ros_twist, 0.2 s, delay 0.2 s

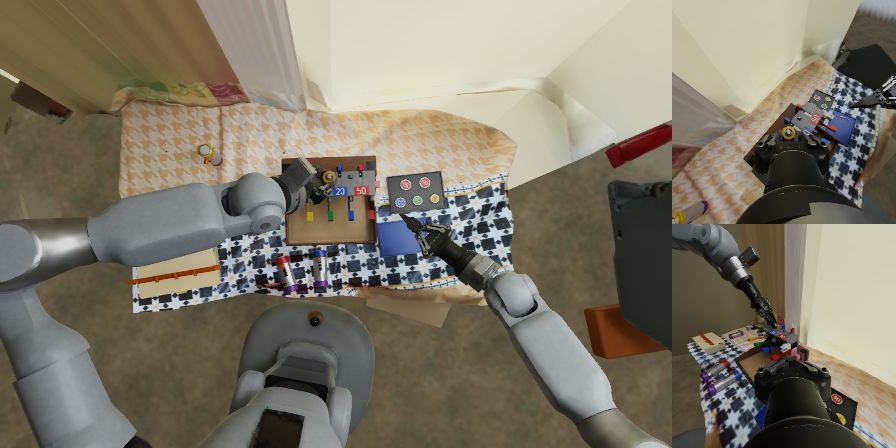R 506 -176 186, 49 80 -34, 85 -53 0, 0. L 566 13 200, 43 -34 -84, -65 -76 -2, 32. Camera 364 -40 1082, 10 2 -99, 18 -98 0

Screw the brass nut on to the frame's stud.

right_twist: {linear: {x: 0.000, y: 0.000, z: 0.000}, angular: {x: 0.00, y: 0.00, z: 0.00}}
right_gripper: {position: 0.000}
left_twist: {linear: {x: 0.004, y: 0.005, z: 0.000}, angular: {x: 0.01, y: -0.01, z: -0.90}}
left_gripper: {position: 0.027}
